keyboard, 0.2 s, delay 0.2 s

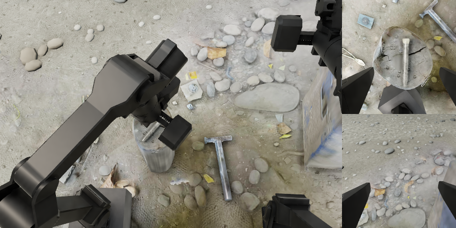R 279 497 391, 5 51 86, 100 -1 -6, 86. L -46 641 236, 9 99 10, 78 0 -63, 81. Camera 881, -1 93 36, 100 1 0

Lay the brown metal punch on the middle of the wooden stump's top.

L> r1 w1 z4
